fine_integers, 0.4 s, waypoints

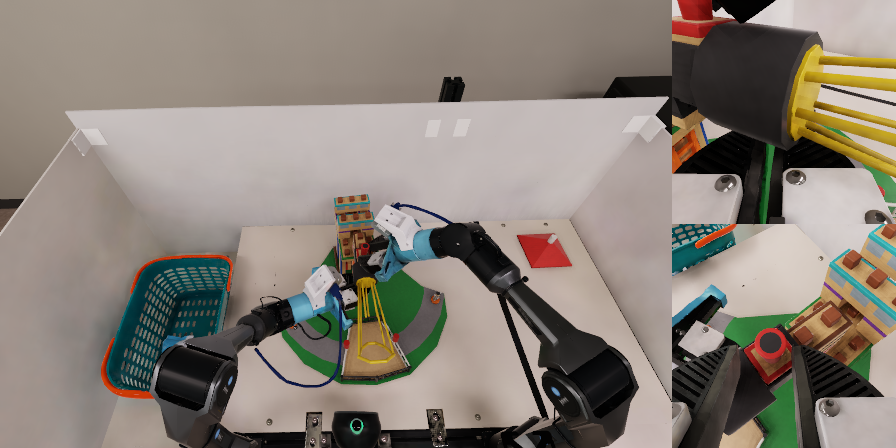R 359 -2 249, 37 61 -70, 84 -54 -3, 35. L 328 7 164, 43 -88 -21, -89 -45 4, 4. Camera -80 70 905, 63 0 -78, -2 -100 -1
35912,-232,24925,-22786,-12207,-9252,3456,32754,657,16362,17323,-10333,13729,425

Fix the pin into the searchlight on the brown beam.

35850,-696,28828,-22439,-12118,-10122,3500,32755,653,16376,17340,-10332,13730,412
